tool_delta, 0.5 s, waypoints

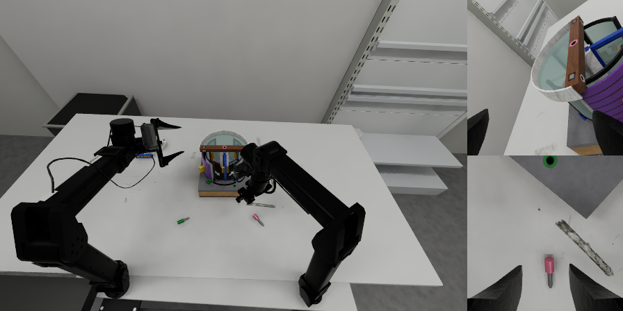R 89 634 328, -10 100 -2, 77 9 63, 41. L -183 505 491, 87 21 44, 22 65 -73, 87. Camera 739, 3 77 64, 100 -3 0

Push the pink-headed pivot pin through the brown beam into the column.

R473493536481472497499 L532517462498489454501
